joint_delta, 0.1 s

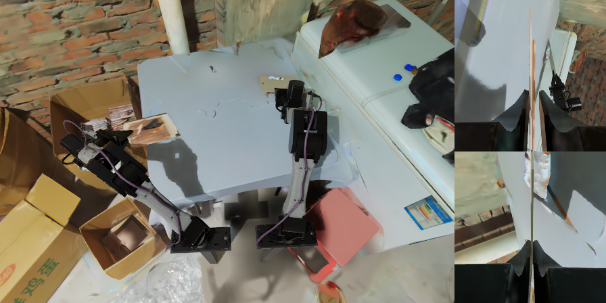R joints -9 130 81 23 -4 89, 611 -198 768, 90 -7 -44, -44 5 -90, 1. L joints 54 134 96 -24 69 -30, 407 426 789, 85 -42 -31, 28 -13 95, 10. Camera -160 48 1639, 48 -1 -88, -5 -100 -2

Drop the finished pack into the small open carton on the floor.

R499471470465492490499 L500508504493509502490
